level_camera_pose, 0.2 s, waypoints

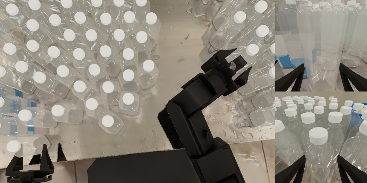R 275 716 203, 77 27 58, 60 2 -80, 59. L -298 797 -31, 0 5 100, 100 0 0, 65. Camera 872, 0 99 16, 100 0 0
R569679301577527558560502420059 L426699242500505600600500500065

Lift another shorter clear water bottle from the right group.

R573682305576525559561500421059 L426700234500508600600500500066
